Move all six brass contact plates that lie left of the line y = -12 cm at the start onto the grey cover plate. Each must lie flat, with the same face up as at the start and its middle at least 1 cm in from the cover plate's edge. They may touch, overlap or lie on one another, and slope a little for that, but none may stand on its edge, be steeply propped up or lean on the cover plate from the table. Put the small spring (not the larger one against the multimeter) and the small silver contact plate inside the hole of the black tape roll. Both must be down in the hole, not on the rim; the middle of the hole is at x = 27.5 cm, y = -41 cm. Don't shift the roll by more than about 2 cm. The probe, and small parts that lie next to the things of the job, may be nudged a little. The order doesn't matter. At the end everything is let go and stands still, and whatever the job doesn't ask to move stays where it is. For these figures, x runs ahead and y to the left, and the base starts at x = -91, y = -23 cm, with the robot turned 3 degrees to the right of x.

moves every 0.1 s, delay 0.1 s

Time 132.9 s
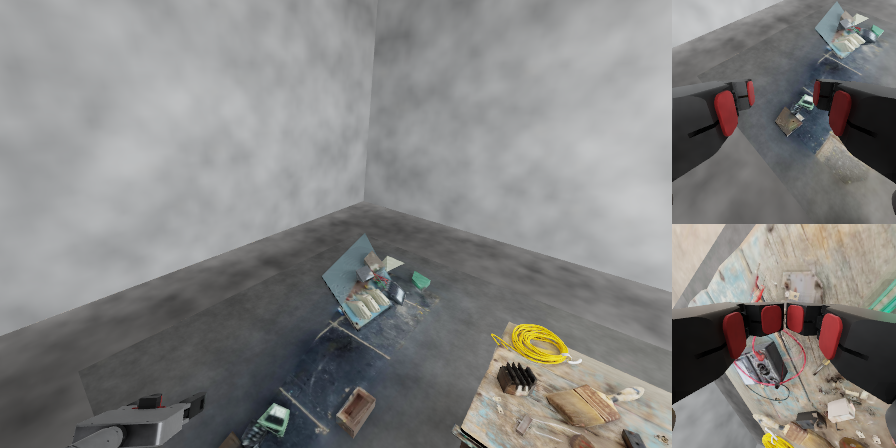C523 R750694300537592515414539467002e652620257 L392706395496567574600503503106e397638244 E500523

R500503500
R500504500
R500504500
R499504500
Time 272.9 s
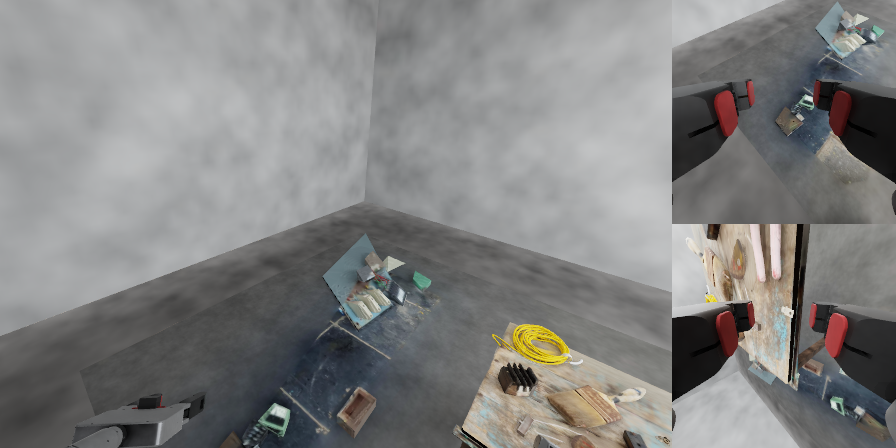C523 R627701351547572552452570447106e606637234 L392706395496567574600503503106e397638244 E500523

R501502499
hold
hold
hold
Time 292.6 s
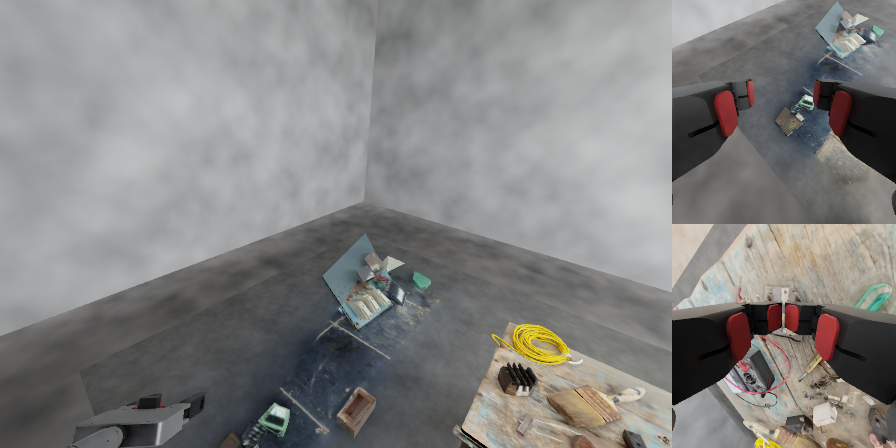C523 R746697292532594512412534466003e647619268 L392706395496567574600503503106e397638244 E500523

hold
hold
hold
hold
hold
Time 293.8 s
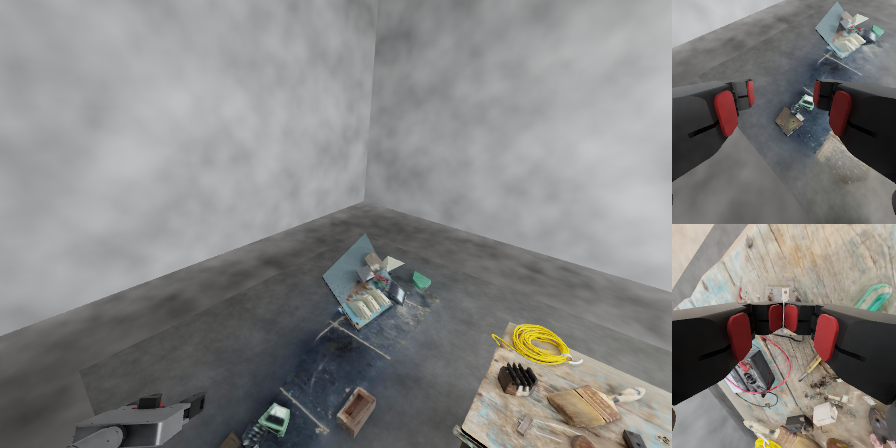C523 R745697291529595512412531465035e650617269 L392706395496567574600503503106e397638244 E500523

R497486498497500508540
R497486498497500508540
R498486499498500505538
R501485499500501501528
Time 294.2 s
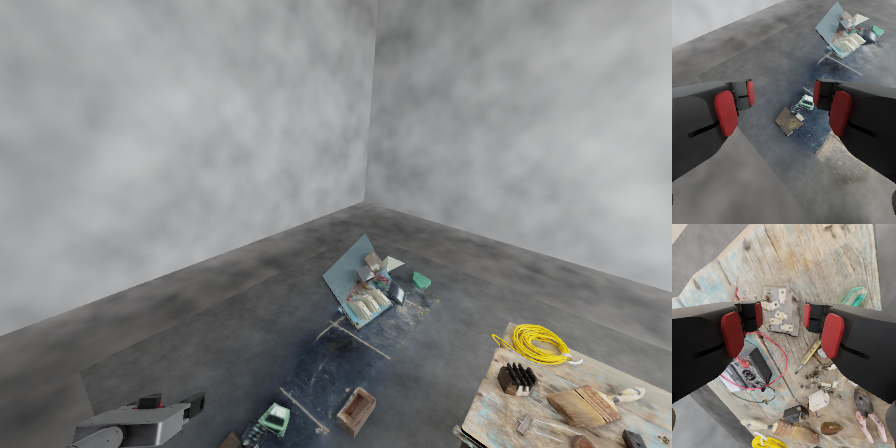C523 R744692291520598508409521464091e658608271 L392706395496567574600503503106e397638244 E500523

R500487500500500500507
R500487501
R498487499501500499500e501501494
R496487498e498507493
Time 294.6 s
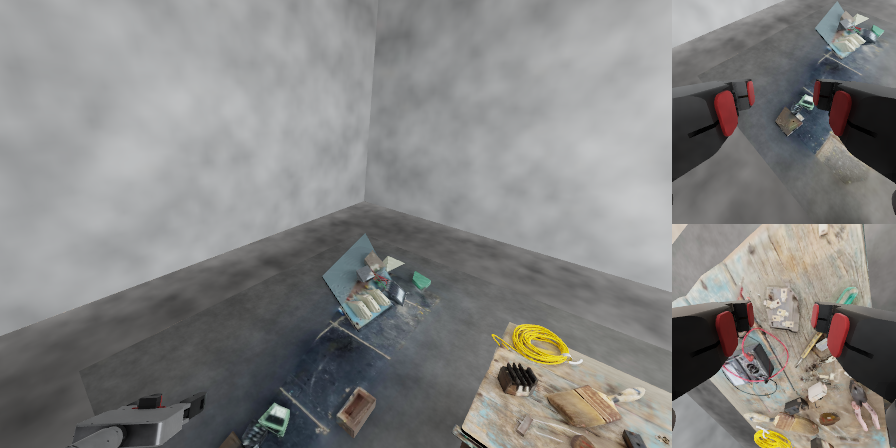C523 R744686291519598508409521464106e660605272 L392706395496567574600503503106e397638244 E500523

R496487497500500498500
R495488499501500497500
R494488498501500497500
R493488497501500497500
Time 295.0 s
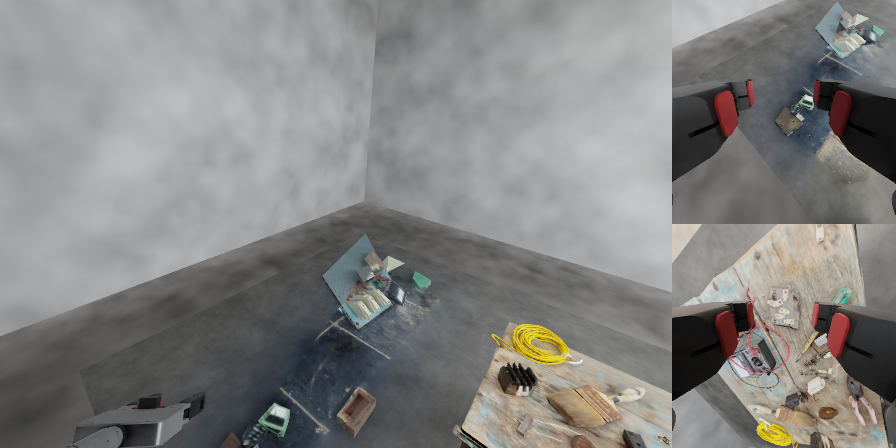C523 R743680290523597509410525465106e658608270 L392706395496567574600503503106e397638244 E500523

R492489497501500497500
R492489497501500497500
R493490497501500497500
R496495499
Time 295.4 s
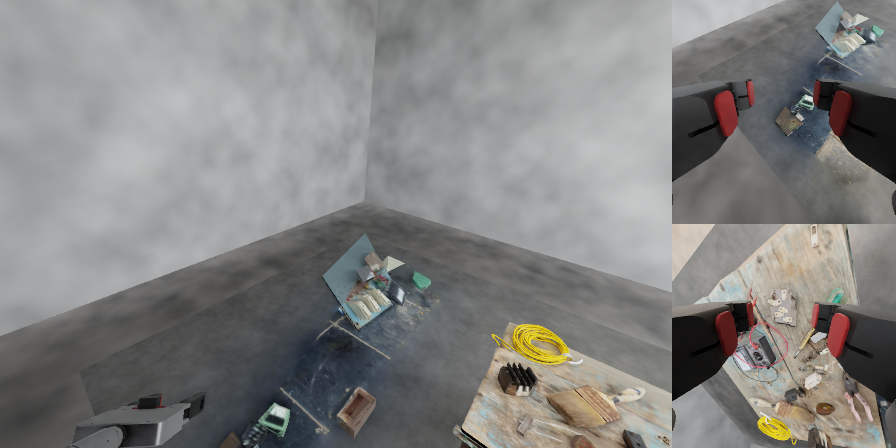C523 R739675289528595511411530465106e655611271 L392706395496567574600503503106e397638244 E500523

hold
hold
hold
R505502503502498499500
R509505506504496498500
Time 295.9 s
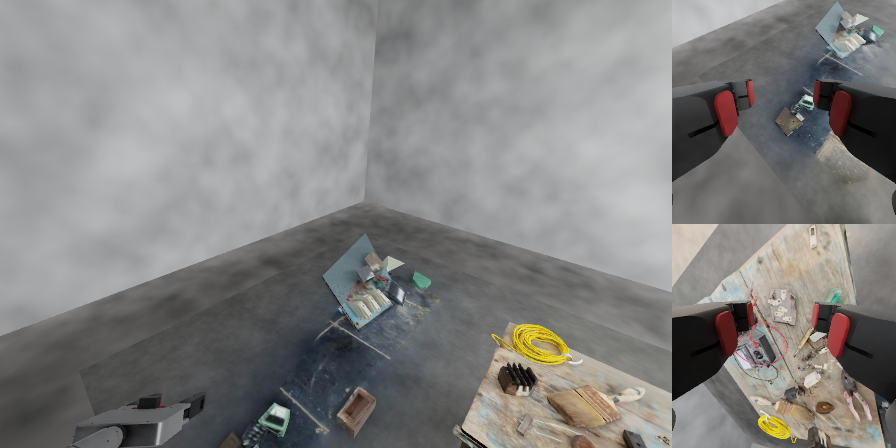C523 R739675289528595512412531465106e654612271 L392706395496567574600503503106e397638244 E500523

R510506507504495498500
R510506507503495498500
R510505507503495498500
R510505506504495498500
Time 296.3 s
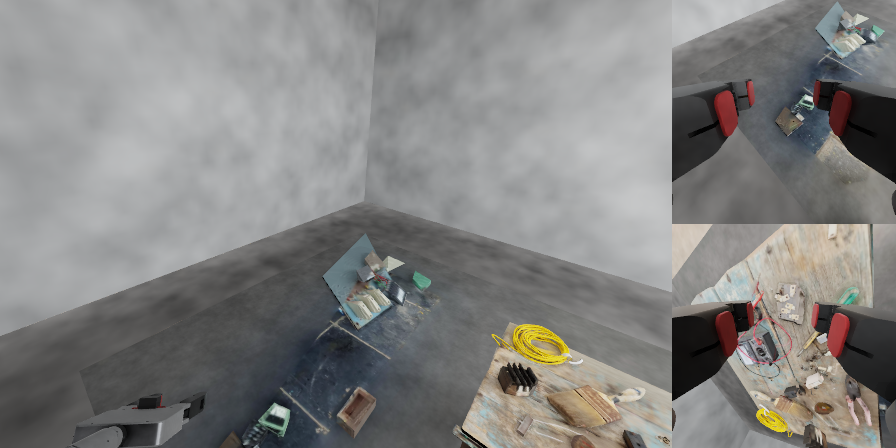C523 R743677292530593519415535460106e654614268 L392706395496567574600503503106e397638244 E500523

R511505507504495498500
R511506507503496498500
R510506507504496498500
R510505507504495498500
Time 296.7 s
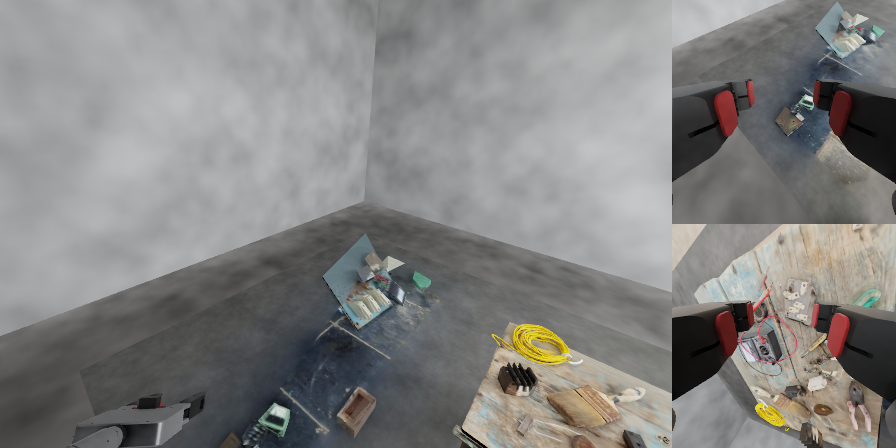C523 R747680295531591526419540456106e654615265 L392706395496567574600503503106e397638244 E500523

R510505506503495498500
R510505507503495498500
R511505507504495498500
R511505507504495498500e504502484
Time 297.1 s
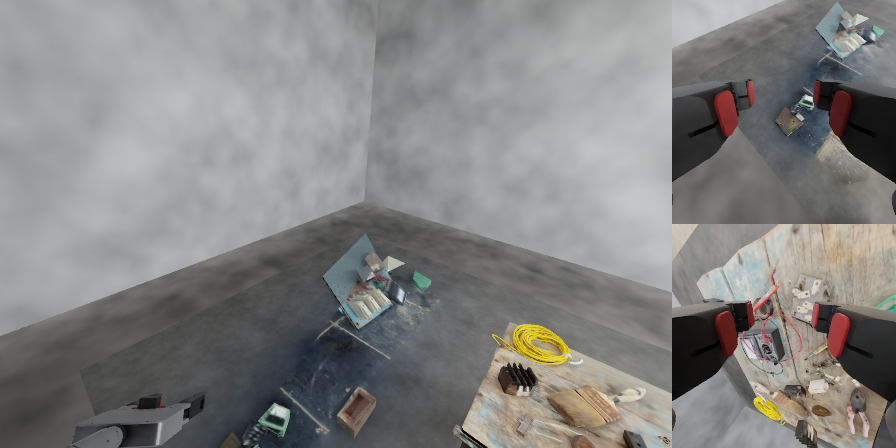C523 R752682298531589533424545453106e655616262 L392706395496567574600503503106e397638244 E500523

R510505506504496498500e504502483
R510505506504495498500
R510505507503495498500
R511505507503495498500
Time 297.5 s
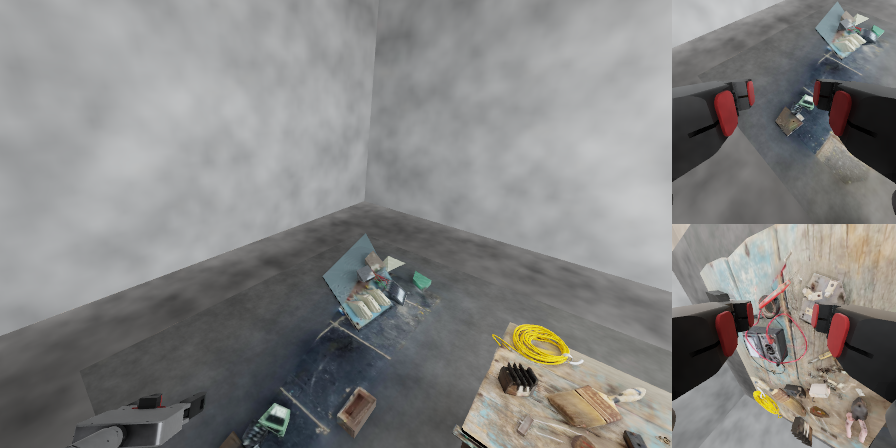C523 R756685301531586541429549450106e657616256 L392706395496567574600503503106e397638244 E500523

R511505507504495498500e506499481
R511504507504496498500e506499479
R506505503502498499500
R501505500
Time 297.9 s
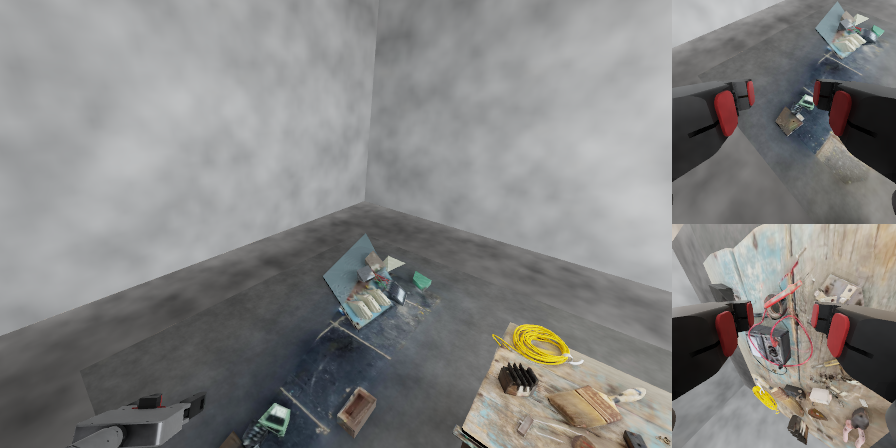C523 R760687304531583547434554448106e659616250 L392706395496567574600503503106e397638244 E500523

R498506498
R496507496e496506485
R497504494500507500500e487514489
R499502493499515500500
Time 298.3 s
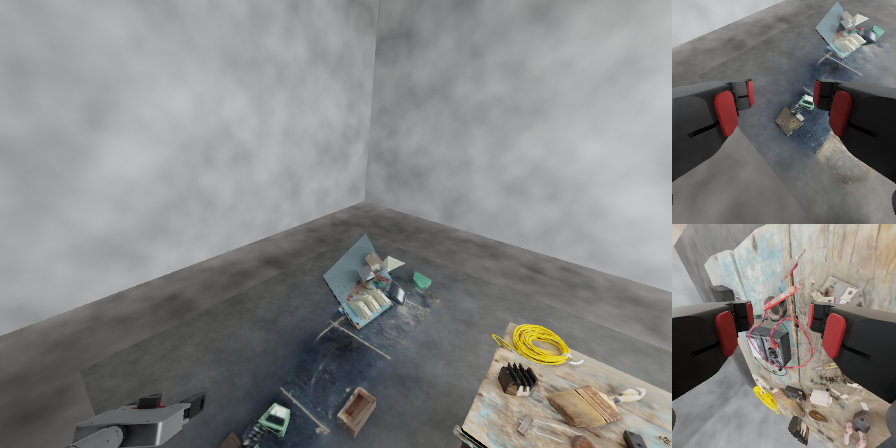C523 R761688302534582546431555452106e657618248 L392706395496567574600503503106e397638244 E500523

R498503494499517500500
R498503494500516500500
R498502493500516500500e482512505
R499501493500517500500e484510504
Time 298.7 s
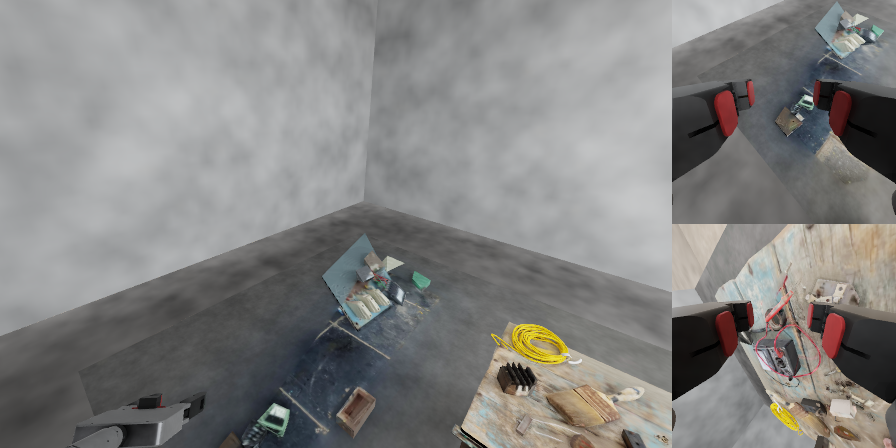C523 R761688300543582537423555468106e649624252 L392706395496567574600503503106e397638244 E500523

R495502493499514500500
R492502494499510501500
R492501494500509501500
R493501495500508500500
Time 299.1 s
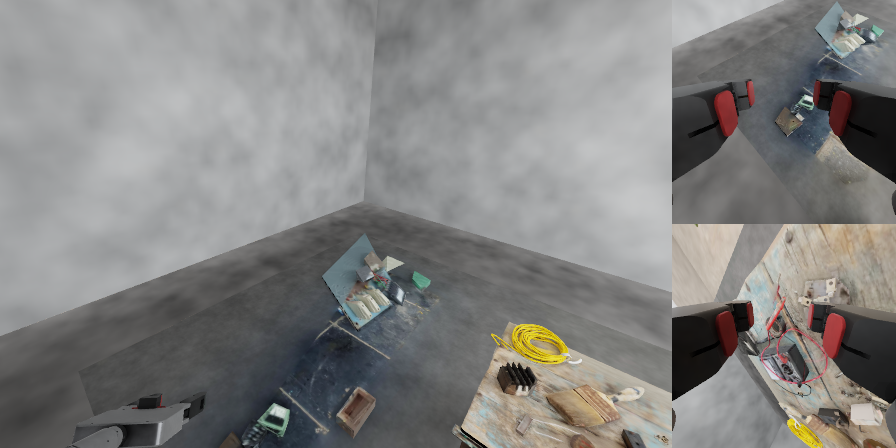C523 R759689297549582528418555483106e643627254 L392706395496567574600503503106e397638244 E500523

R495498498500504500500
R498494499e502500496
R500492499e505498494
R500492500
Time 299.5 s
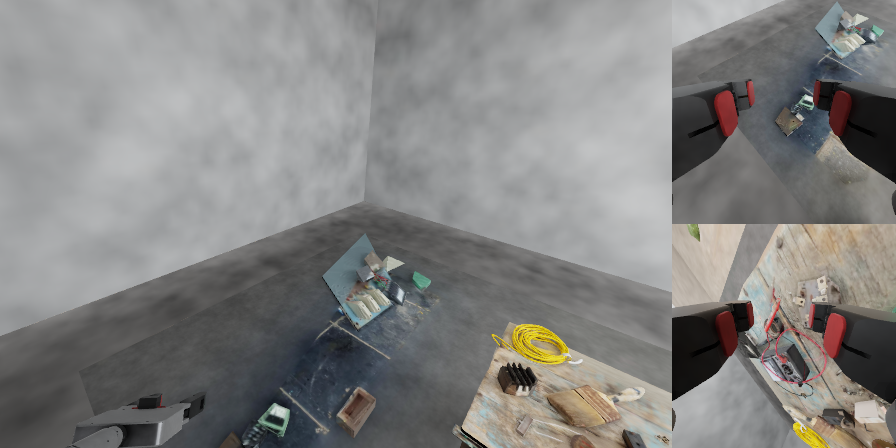C523 R756688296550583525417554488106e641628255 L392706395496567574600503503106e397638244 E500523

R502492505500494500500
R504492509500489500500
R505492510500489500500
R502496505500494500500
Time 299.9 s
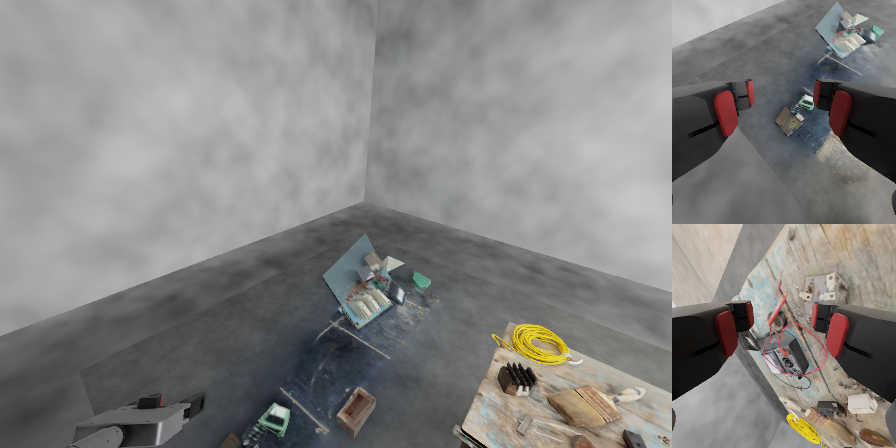C523 R758684299547583531419554478106e645626253 L392706395496567574600503503106e397638244 E500523

R501498501
hold
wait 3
R506502501
R512504501502500500500
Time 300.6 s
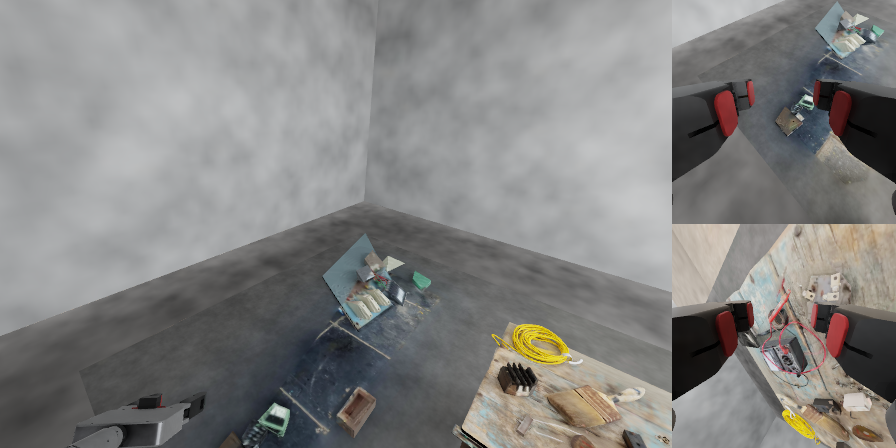C523 R758684299546583531419554476106e647625252 L392706395496567574600503503106e397638244 E500523

R513504500502501501500
R513504500502501501500
R514504500
R513504500502501500500
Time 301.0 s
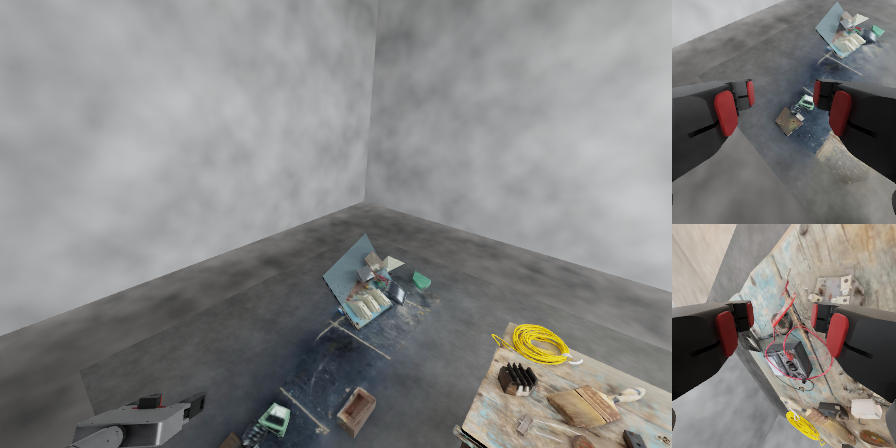C523 R764687299546583533419554478106e650623251 L392706395496567574600503503106e397638244 E500523

R511503500
R506504500e504498491
R502505500e501501490
R497505499
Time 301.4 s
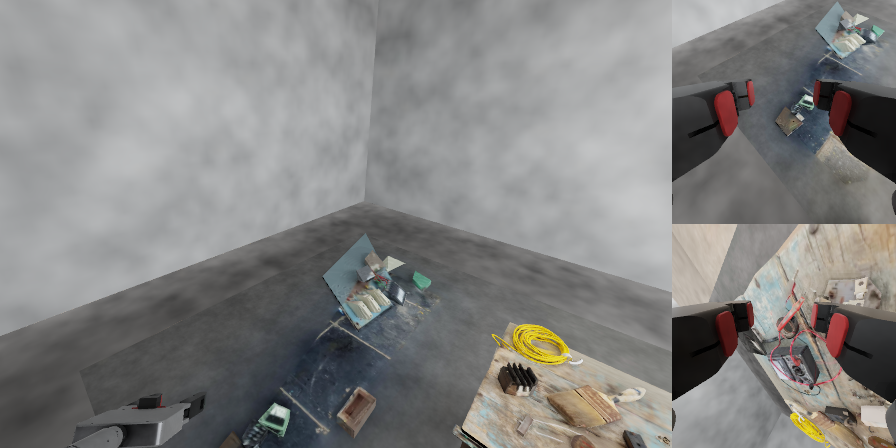C523 R768688300547581535419555481106e652622249 L392706395496567574600503503106e397638244 E500523

R495504498
R492503498500497500500
R492502498500495500500
R492501499500494500500e502500484
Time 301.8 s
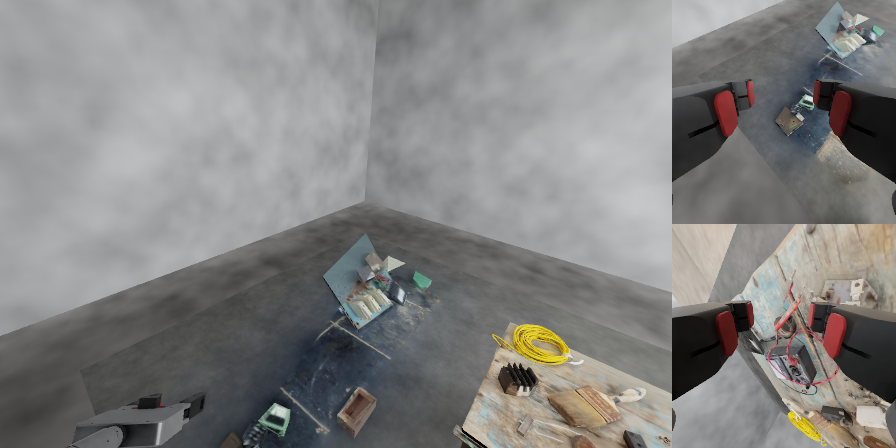C523 R766689299546581536420555478106e651623247 L392706395496567574600503503106e397638244 E500523

R492501499500495501500e503499482
R493501499500495501500
R495501499500496500500
R495501499500497500500
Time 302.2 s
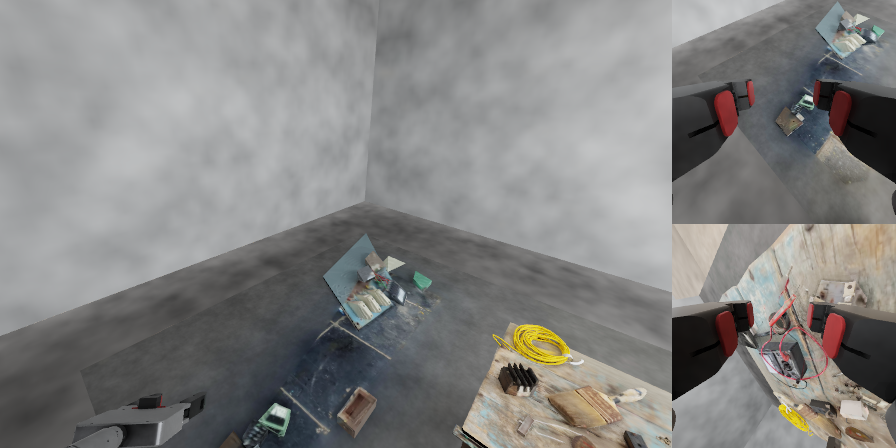C523 R763689299543581539421555472105e652623241 L392706395496567574600503503106e397638244 E500523

R495501499500494500500
R495501500500492500500e507494483
R496501500500493500500e508493482
R496501499499493500500
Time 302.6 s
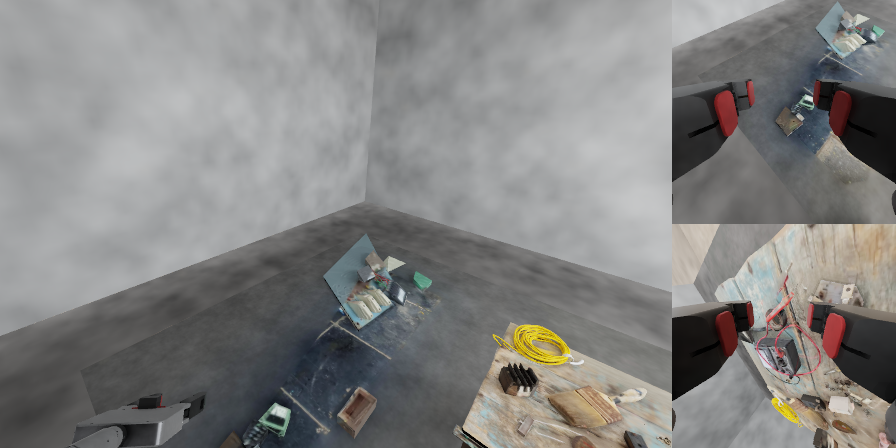C523 R762689299539581544425556465105e654621237 L392706395496567574600503503106e397638244 E500523

R496500499499493501500
R496500499500493501500
R496500499500493500500
R496501499500493500500e507491485
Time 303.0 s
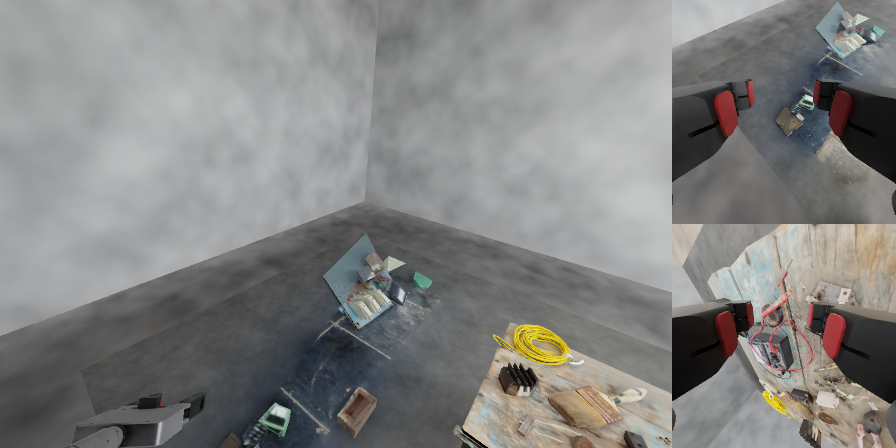C523 R760689299534582547429555456106e657618232 L392706395496567574600503503106e397638244 E500523

R496501500500492500500e509489483
R497500499500493500500
R497500499500495500500
R497500499500496500500
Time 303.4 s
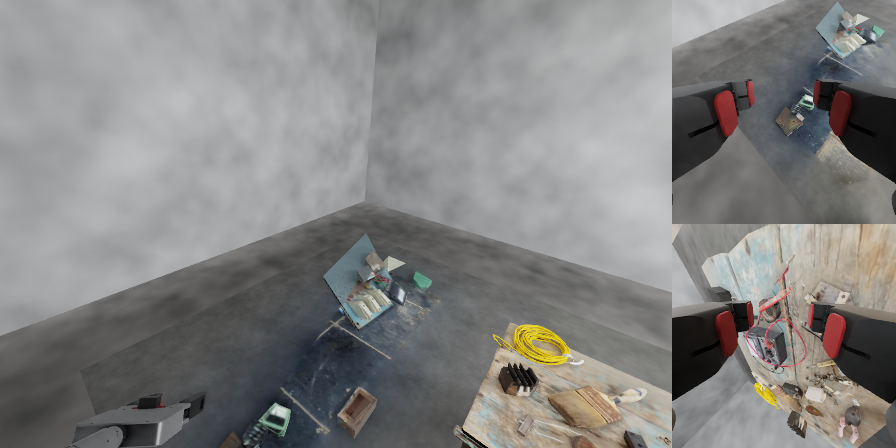C523 R759689299529581550433555450106e660615228 L392706395496567574600503503106e397638244 E500523

R498500499
Re502496494
Re502497495
hold
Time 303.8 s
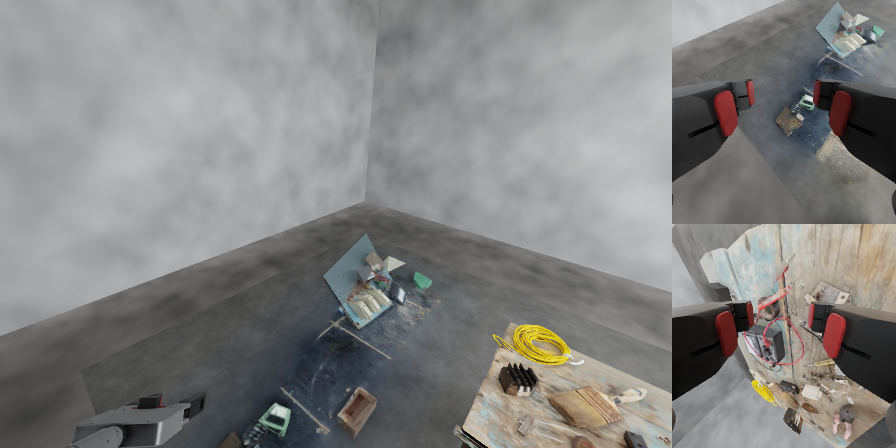C523 R758689299528581551434555448106e661614227 L392706395496567574600503503106e397638244 E500523

hold
hold
hold
hold
